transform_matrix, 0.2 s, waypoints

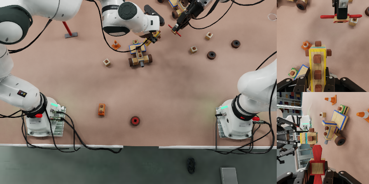R 401 -187 191, -61 67 -42, 27 -31 -91, 31. L 352 -54 188, 26 -30 -92, -75 -67 0, 31. Camera -264 -1 1123, 31 1 -95, 1 -100 0
right matrix: 0.743 0.275 -0.610 0.401 0.669 -0.312 0.675 -0.187 -0.005 -0.909 -0.416 0.191; gripper: 0.031
left matrix: 0.613 -0.745 0.261 0.352 -0.684 -0.667 -0.297 -0.054 0.395 0.004 -0.919 0.188; gripper: 0.031

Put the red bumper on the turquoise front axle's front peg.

right matrix: 0.750 0.272 -0.603 0.397 0.661 -0.282 0.695 -0.178 0.019 -0.920 -0.391 0.206; gripper: 0.000
left matrix: 0.613 -0.747 0.258 0.351 -0.687 -0.665 -0.293 -0.053 0.391 0.002 -0.921 0.192; gripper: 0.000
